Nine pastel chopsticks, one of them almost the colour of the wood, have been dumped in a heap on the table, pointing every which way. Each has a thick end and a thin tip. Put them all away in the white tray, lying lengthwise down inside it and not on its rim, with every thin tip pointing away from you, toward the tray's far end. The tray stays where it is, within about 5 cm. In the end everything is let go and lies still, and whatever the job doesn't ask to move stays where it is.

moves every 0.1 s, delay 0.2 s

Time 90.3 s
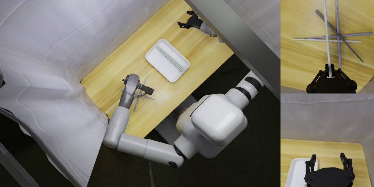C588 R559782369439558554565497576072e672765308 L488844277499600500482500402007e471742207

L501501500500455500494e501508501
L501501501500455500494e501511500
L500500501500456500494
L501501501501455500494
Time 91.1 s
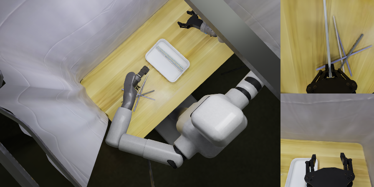C588 R559782369439558554565497576072e672765308 L494844280504600503584498446007e473754206

L525499518506483497494
L528499518506482497494e504508506
L530499519505481497494
L533500519505481496494
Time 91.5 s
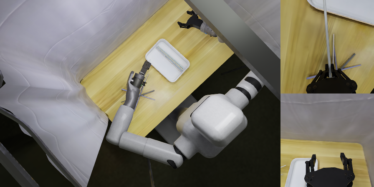C588 R559782369439558554565497576072e672765308 L504844287507599513595498468007e475758209

L535500518502481495494
L534500517499482495494e510499526
L530500520498482496494e509489531
L524499520497482498494
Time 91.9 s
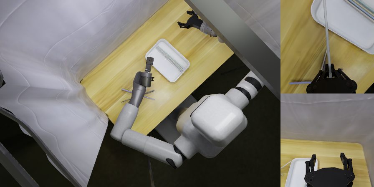C588 R559782369439558554565497576072e672765308 L519844294510598517599490495007e479763215

L527500519498482497494
L529500519498482497494
L530500518498482496494
L531500519498482496494
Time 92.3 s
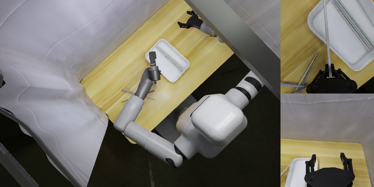C588 R559782369439558554565497576072e672765308 L530844301510598516597487522007e485763225

L531500518497482496494e524520518
L532500519497482496494e528523517
L535500518497481494494
L534500518497481495494
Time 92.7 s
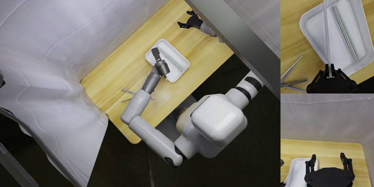C588 R559782369439558554565497576072e672765308 L540843308510598515588484544007e492768232

L532502519497481495494
L533505518497482495494e535520512
L522518511498488496494e529523504
L514526504499495497494
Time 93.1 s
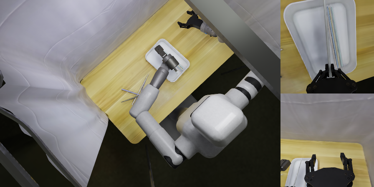C588 R559782369439558554565497576072e672765308 L554845317513598515571480568007e504775237

L504527500499497499494
L504521500
L503514500e510511497
L501512500e510511497
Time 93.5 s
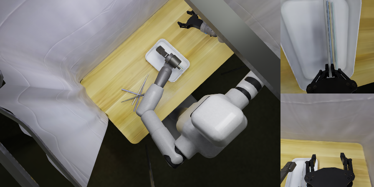C588 R559782369439558554565497576072e672765308 L556853317514598515568479571007e510780238

L503511499
L501510499
L501508500
L501509500
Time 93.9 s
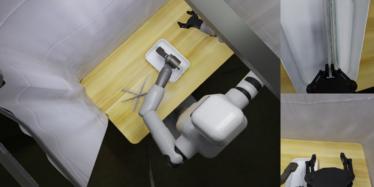C588 R559782369439558554565497576072e672765308 L556857317514598515568480571007e512782237

L501509499
L501509499
L501506499
L501503500500499500514
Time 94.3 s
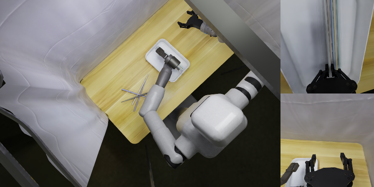C588 R559782369439558554565497576072e672765308 L556860317514598515568480571007e513783237

L501501500500499500510e504504498
L501501500500500499507
L502500499
hold
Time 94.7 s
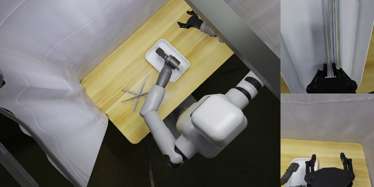C588 R559782369439558554565497576072e672765308 L556861317514598515567479571016e514784237

hold
hold
hold
hold
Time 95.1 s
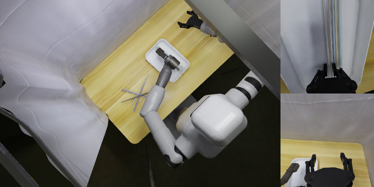C588 R559782369439558554565497576072e672765308 L556861317515598515567479571016e513783237

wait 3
L500484500500503500500
L500468500500505500500
L498457500501511500500
L495457496500517501500
L486473488500519501500
L480488481500519501500
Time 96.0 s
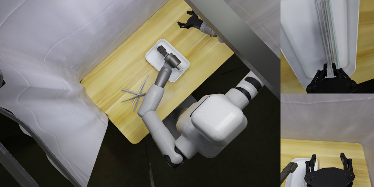C588 R559782369439558554565497576072e672765308 L556847315516598511578480560016e509780236

L474500474499518502500
L475501474499518502500
L485501483500511501500e480486493
L485501483500511501500e481488492
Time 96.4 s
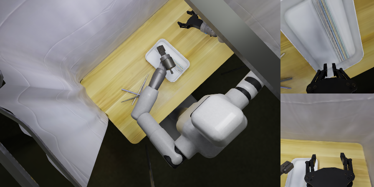C588 R559782369439558554565497576072e672765308 L546845305518598505591481536016e500776233

L479502477499517502500
L484503483499511501500
L486502483499510502500
L482502476498516503500
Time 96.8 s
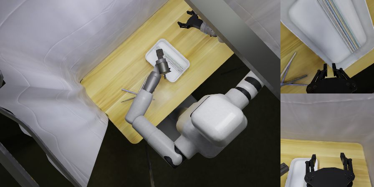C588 R559782369439558554565497576072e672765308 L540846298517599501597484519016e493774228

L476503472498519505500
L476503473498518505500e481479492
L477503473499518506500e481477492
L473502473499518507500
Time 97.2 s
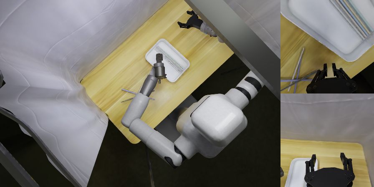C588 R559782369439558554565497576072e672765308 L533847288512599496599488498016e488770224

L477502472499519506500
L478503472499518506500
L473502472500519508500
L475502473500518507500
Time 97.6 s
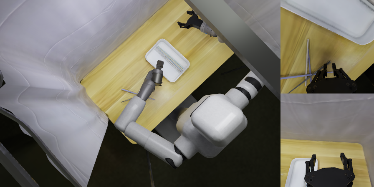C588 R559782369439558554565497576072e672765308 L522849276500600494595498468016e481759221

L485501481499511504500e493473498
L488500484500508503500
L487500486501510503500
L489502483499509502500e495486494
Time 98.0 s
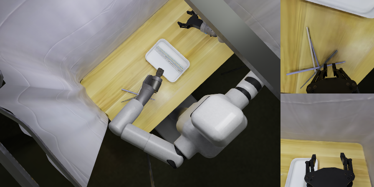C588 R559782369439558554565497576072e672765308 L515849270493600495589505454016e477749219

L492501487499507502500e497482500
L494500494498522501500
L499500498496538499500
L500499497494547499500e520442534
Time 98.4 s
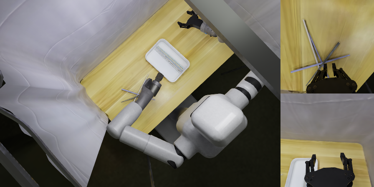C588 R559782369439558554565497576072e672765308 L512850266490599497576505435016e477739221

L496497496494552500500e524441534
L491501493495532502500e514470518
L493505494497508502500
L500508498
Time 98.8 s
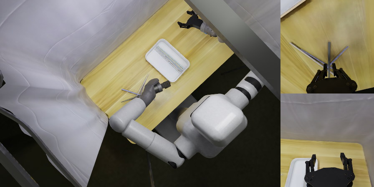C588 R559782369439558554565497576072e672765308 L512850266489599497534501406016e481729228

L500508499
L500508499e495514496
L500508500e495516495
L502507499
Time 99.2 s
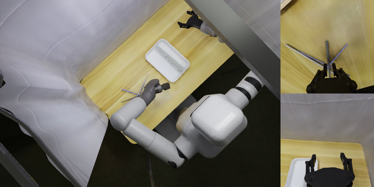C588 R559782369439558554565497576072e672765308 L511853265489599496533500406016e481731228

L501503500
hold
hold
hold
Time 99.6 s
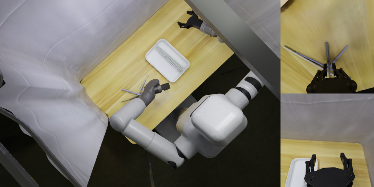C588 R559782369439558554565497576072e672765308 L512855265489599496534500406016e481735228

L499509502
L499518503501500499500
L500520500
L500516498e497519496
L500510499e497516495
L502507498
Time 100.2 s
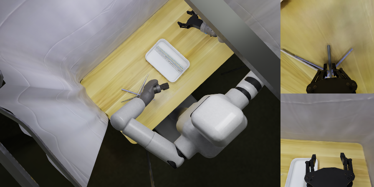C588 R559782369439558554565497576072e672765308 L511861266490599497533501406016e481739228

L501504500500500499495
L500503500500500500495
L500502500500500500485
L500502499500500500488e498507495
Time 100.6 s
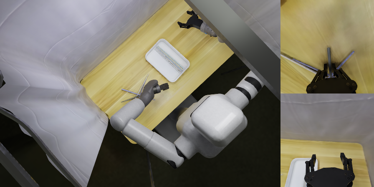C588 R559782369439558554565497576072e672765308 L512863266490600497534500406012e480742227

L500494500500500500493e496502493
L501486499499499499493
L501474501501500497493
L500467501502500496493
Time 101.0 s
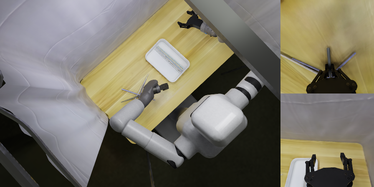C588 R559782369439558554565497576072e672765308 L512861265491600496534500406007e479741224

L500462501503500494493
L501459501503500493493
L500474501502500496493
L500491502e496499491
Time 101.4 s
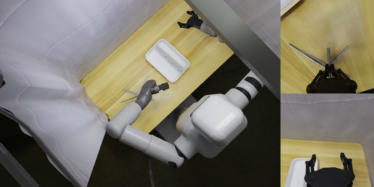C588 R559782369439558554565497576072e672765308 L511846266499600500534500406007e476733218

Le498505496
L502500498
hold
hold
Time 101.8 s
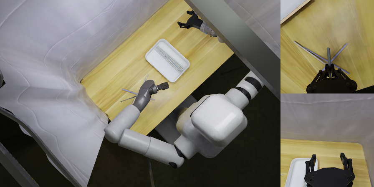C588 R559782369439558554565497576072e672765308 L511844266500600500534500406007e474731215

hold
hold
L508500508501505500493
L515500515502510500493
L522499522503515500493
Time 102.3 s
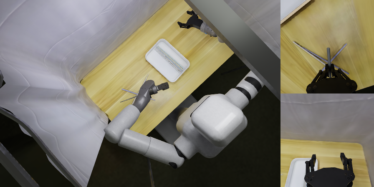C588 R559782369439558554565497576072e672765308 L513844266500600500532501405007e475731217

L524499525504517501493
L516499518503511501493
L517499517502511500493
L521499523503515500493e512504518
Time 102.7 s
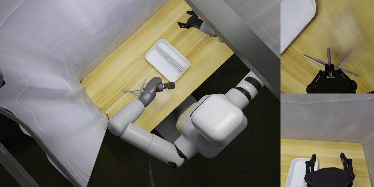C588 R559782369439558554565497576072e672765308 L521844274500600505512505401007e479730225

L518499518502511500493e509505514
L519500517502511499493
L523500523503515500493
L518500518503511500493
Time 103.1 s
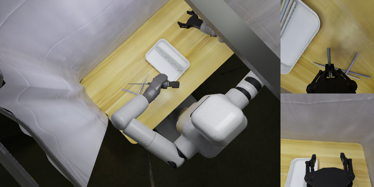C588 R559782369439558554565497576072e672765308 L528844282501600508494508400007e483731231

L517499519503511500493
L521500523503515499493
L518499518502512499493e508508510
L517499519501511500493e508511509
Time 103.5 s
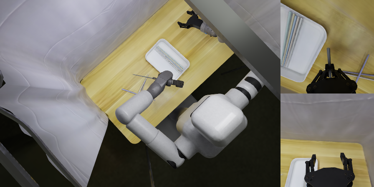C588 R559782369439558554565497576072e672765308 L537844290504599512475512404007e488731237

L524500522501514499493
L520500519501511499493
L518500519501511500493
L522500523501515500493e514515512
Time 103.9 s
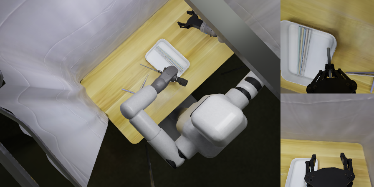C588 R559782369439558554565497576072e672765308 L545843298507599512459514410007e493734242

L519500518500512500493e509518508
L521502518500510498493
L525504523500514499493
L519503518501511500493
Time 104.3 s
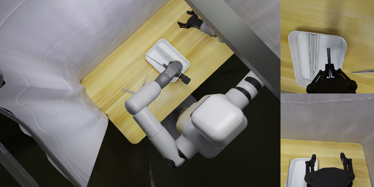C588 R559782369439558554565497576072e672765308 L553844306510599511440515421007e499739247

L509515510501506500493e506527502
L504525505500503500493e502536498
L507528500
L506521502499501499493
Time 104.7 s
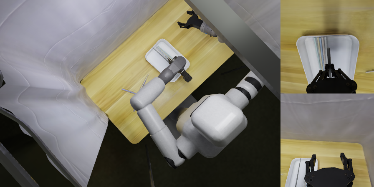C588 R559782369439558554565497576072e672765308 L557850311510599511433515427007e504746249

L502513502
L502511500
L501510501e500519495
L502511499e500520494
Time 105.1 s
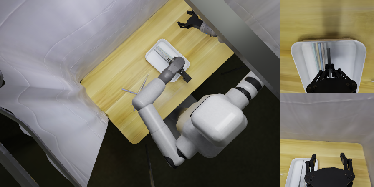C588 R559782369439558554565497576072e672765308 L558855311511599511433515428007e505754248

L503510499
L501508500
L500508500
L501508500e500515494
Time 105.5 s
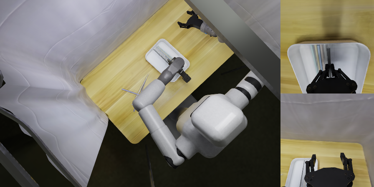C588 R559782369439558554565497576072e672765308 L558859311511599510433515427007e506759247

L501506500e500516493
L502503499500499498514
L500501500500500499509
L500501500500500500507
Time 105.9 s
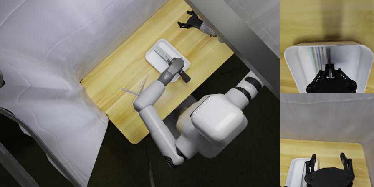C588 R559782369439558554565497576072e672765308 L558861311511599511433515428008e506763246

hold
hold
hold
hold
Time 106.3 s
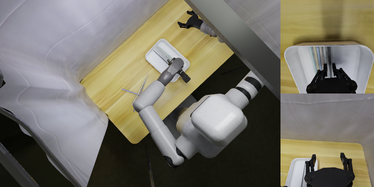C588 R559782369439558554565497576072e672765308 L558861311511599511433515428016e506763246

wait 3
L500484500
L500467500
L491456496500499500500
L483455490500497500500
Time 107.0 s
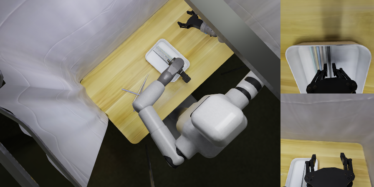C588 R559782369439558554565497576072e672765308 L558855311511599510433515427016e503761245

L474473485499496500500
L472491482499496501500
L469500478498495501500
L481500485499497500500
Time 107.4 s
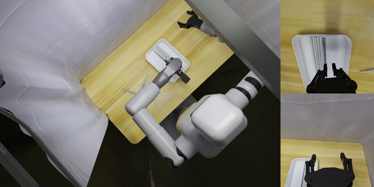C588 R559782369439558554565497576072e672765308 L548845304510599509438513423016e494754240

L480501486498497501500e487488490
L475502482498496501500e485486487
L466502480499495501500
L479501486499496500500
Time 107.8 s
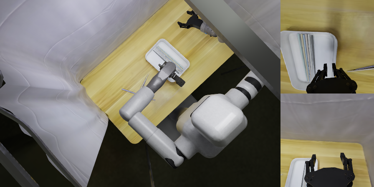C588 R559782369439558554565497576072e672765308 L538845298508599507442511419016e487752234

L481501486498496500500
L476501482498496501500e487488486
L468503478498495501500e485485481
L479501486499497501500
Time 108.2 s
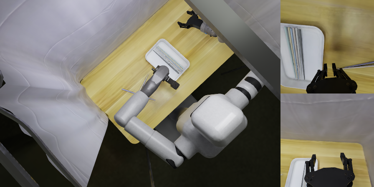C588 R559782369439558554565497576072e672765308 L529846291508600506447509415016e482748228

L479501486499497500500
L476501482498496500500
L468503478498494501500
L481501485499496500500
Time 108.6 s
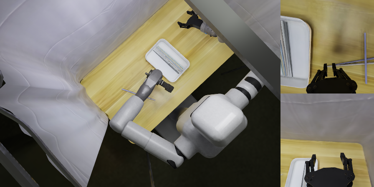C588 R559782369439558554565497576072e672765308 L520847286507600504452507413016e478746222

L481501486499497500500
L476502483498496500500e492490484
L469503478498494500500e491489480
L480501486499497500500
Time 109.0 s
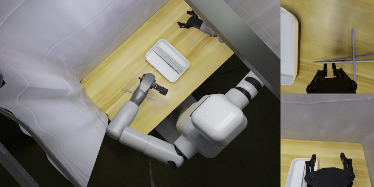C588 R559782369439558554565497576072e672765308 L510848278506600502458504409016e474744214

L481501486498497500500
L478501484498496500500
L475502482498495500500
L479502485499496500500
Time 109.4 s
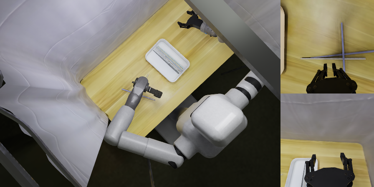C588 R559782369439558554565497576072e672765308 L501849272506600500463502407016e472742208

L488501492
L492504495
L493507496499499500500
L492508494
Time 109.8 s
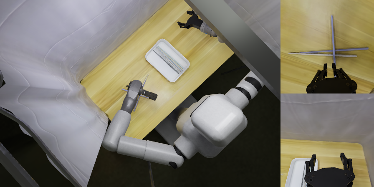C588 R559782369439558554565497576072e672765308 L496850268506600500466502406016e470741204

L494507495
L495506495
L495505496500499500500
L496505496
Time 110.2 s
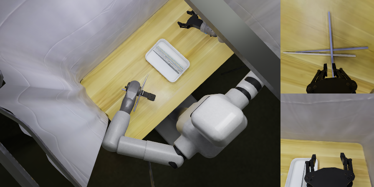C588 R559782369439558554565497576072e672765308 L493853267506600499467501406016e470742203

L495505496500498500500
L496504496
L498502498
hold
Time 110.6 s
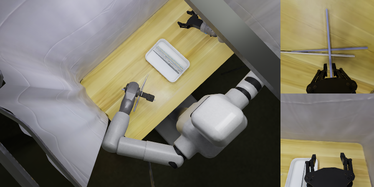C588 R559782369439558554565497576072e672765308 L492854265506600499468501405016e470743202

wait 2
L500510499
L500520498
L501520497
L501515498
